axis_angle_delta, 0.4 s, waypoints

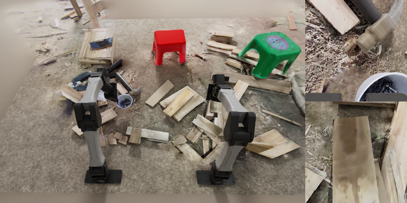R 438 -368 94, 49 -32 -81, -32 -93 18, 67. L 437 273 92, 20 -33 -92, -8 -94 32, 3. Camera -154 13 986, 55 2 -83, 1 -100 -2

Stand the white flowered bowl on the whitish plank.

right position: 1.6 15.9 -1.5; rotation: 0.69 -0.57 -0.45 8.2; gripper: 5.4
left position: -12.1 -11.5 1.1; rotation: 0.30 0.95 0.07 0.8; gripper: 0.0
